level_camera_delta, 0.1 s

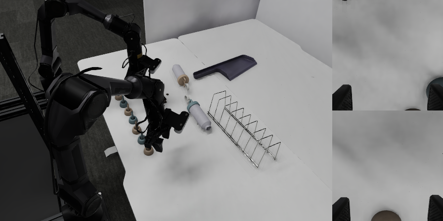R -13 659 523, 14 99 -7, -41 0 -91, 54. L -118 659 837, 1 100 -1, -42 0 -91, 54. Camera 747, 0 70 71, 100 0 0

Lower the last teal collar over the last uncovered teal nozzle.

done
